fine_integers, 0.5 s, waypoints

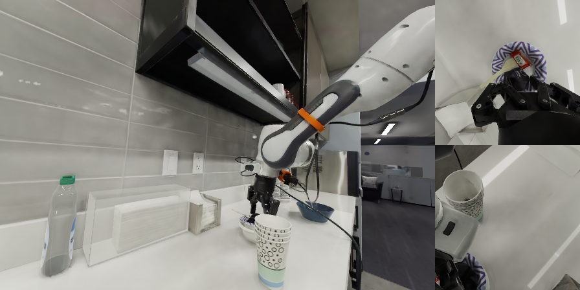R 655 -61 84, 19 -5 -98, -95 24 -20, 66. Camera 316 453 299, 76 -65 8, -65 -75 6
65460,-6144,8403,-18510,23765,-2424,6605

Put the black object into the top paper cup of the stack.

65552,-6091,7727,-18420,23723,-2498,6588
